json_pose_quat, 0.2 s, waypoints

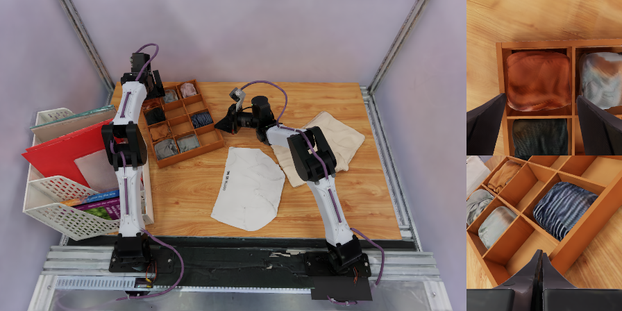R 492 88 66, 25 95 -17, 84 -30 -46, 0. L 617 368 84, 61 24 -76, 35 -94 -2, 71. Camera -173 6 958, 51 2 -86, 2 -100 -1
{"right": {"position": [0.492, 0.088, 0.066], "rotation": [0.504, -0.699, -0.308, -0.403], "gripper": 0.000}, "left": {"position": [0.617, 0.368, 0.084], "rotation": [0.072, -0.923, -0.161, -0.342], "gripper": 0.071}}

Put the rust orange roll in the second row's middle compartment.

{"right": {"position": [0.490, 0.087, 0.051], "rotation": [0.492, -0.715, -0.302, -0.393]}, "left": {"position": [0.630, 0.378, 0.082], "rotation": [0.069, -0.912, -0.177, -0.365]}}
